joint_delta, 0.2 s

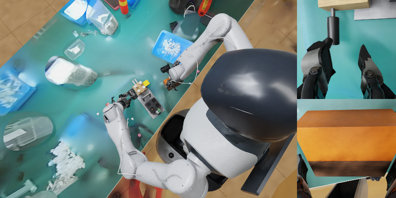R joints 7 -57 -52 -103 87 40 -12, 293 -190 26, 1 0 -100, -36 -93 0, 120. L joints 45 -65 -38 -61 117 -51 16, 473 100 51, 16 -60 -78, -91 21 -35, 35. Camera 215 203 1179, 12 -16 -98, -77 -63 1

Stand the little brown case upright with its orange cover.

R492495499510498497506481 L557581471327277429216499
